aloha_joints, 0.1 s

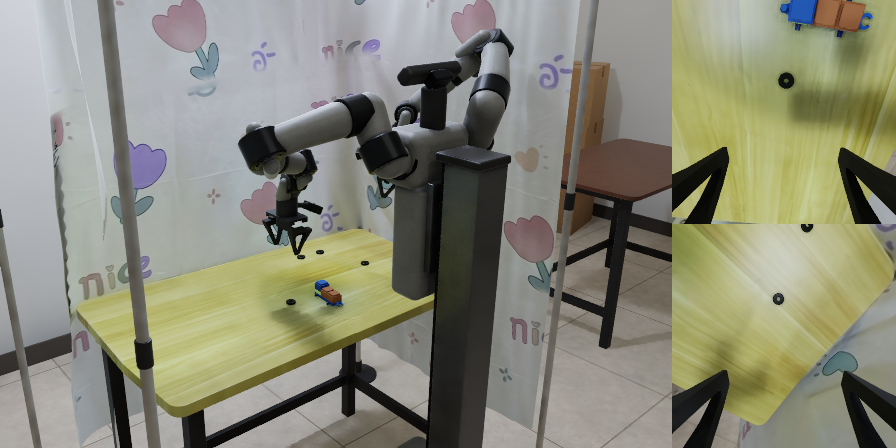R joints -122 50 -123 -118 105 36 12, 306 -176 266, 30 0 -95, 62 -76 19, 86. L joints -54 73 -75 -141 -7 59 -57, 312 186 174, 2 2 -100, -100 -2 -2, 86. Camera -1048 1182 848, 71 -61 -34, -65 -76 0
[-0.946, 1.277, -1.301, -2.452, -0.118, 1.033, -0.988, 0.96, -2.131, 0.871, -2.150, -2.067, 1.839, 0.621, 0.204, 0.96]

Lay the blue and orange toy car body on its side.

[-0.955, 1.192, -1.349, -2.441, -0.165, 1.092, -1.006, 0.90, -2.025, 0.783, -2.120, -2.009, 1.874, 0.575, 0.231, 0.88]
